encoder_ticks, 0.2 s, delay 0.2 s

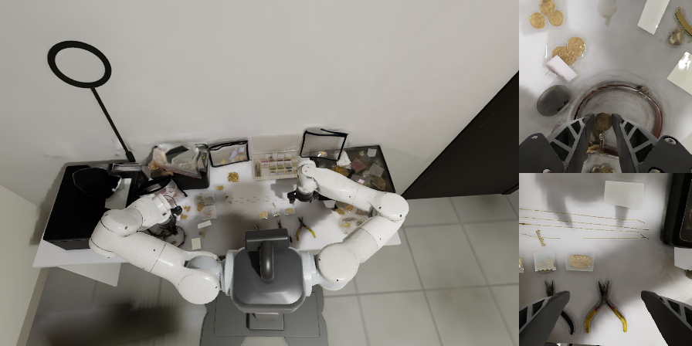R joints -3 -33 -7 -111 166 40 -79, 358 -188 117, 0 0 -100, 9 -100 0, 79. L joints 127 36 -78 -103 -67 24 -27, 300 426 45, -2 -1 -100, -80 -60 2, 19. Camera -174 21 1326, 51 -2 -86, -6 -100 -2
2019,1669,1963,786,3940,2504,1154,79,3489,2454,1155,874,1282,2323,1736,19

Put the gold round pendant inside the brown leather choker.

2019,1669,1963,786,3940,2504,1154,80,3479,2451,1169,872,1292,2314,1736,9
